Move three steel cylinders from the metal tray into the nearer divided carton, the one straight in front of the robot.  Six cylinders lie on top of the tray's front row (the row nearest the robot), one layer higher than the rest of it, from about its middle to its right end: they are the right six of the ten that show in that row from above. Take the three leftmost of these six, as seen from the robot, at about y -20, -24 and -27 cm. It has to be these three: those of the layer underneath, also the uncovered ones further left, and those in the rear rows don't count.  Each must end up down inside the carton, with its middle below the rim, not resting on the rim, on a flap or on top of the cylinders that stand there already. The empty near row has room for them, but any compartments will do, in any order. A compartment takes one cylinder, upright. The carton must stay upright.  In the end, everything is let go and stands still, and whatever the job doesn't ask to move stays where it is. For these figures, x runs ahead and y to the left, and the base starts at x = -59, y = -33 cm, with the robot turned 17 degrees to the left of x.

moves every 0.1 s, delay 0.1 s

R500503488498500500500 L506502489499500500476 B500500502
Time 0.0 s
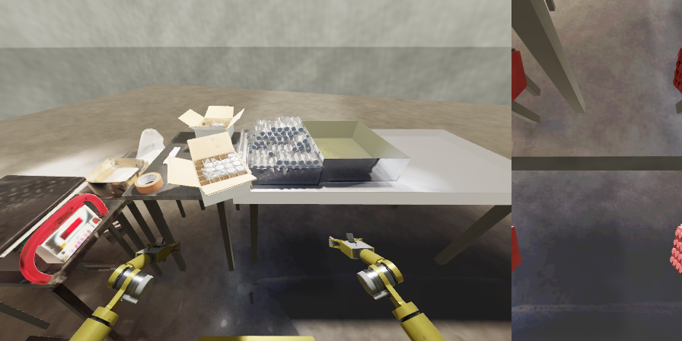C536 R606700382501566575600497501084e613646238 L392705378497568574600503502085e392646235 E500536

R498506478496500501500 L513505478497500500476
R498510462494500501500e524496479 L523510463495500499483
R497513451492500501500e531493473 L528511453494500499500
R498516444490499500500 L531513447493501499506
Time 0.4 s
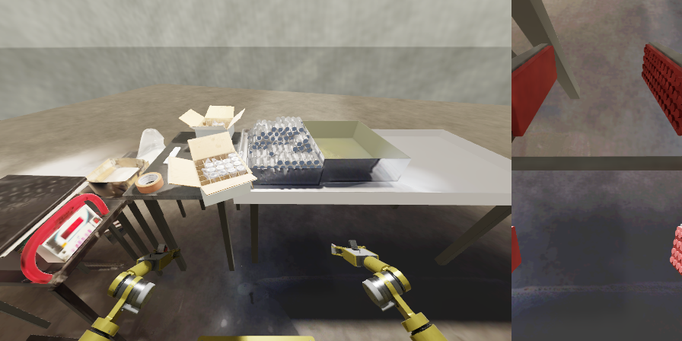C536 R606704367501572569600498500084e617645231 L400708364497572569600502502058e396646227 E500536

R497515443490500501500 L532512447493501499500e511495466
R497515446491500501500e524489472 L531512449493500499500e507494468
R497514448492500501500e529487475 L529512450493500499500
R499512457493499500500 L524510458494500499500
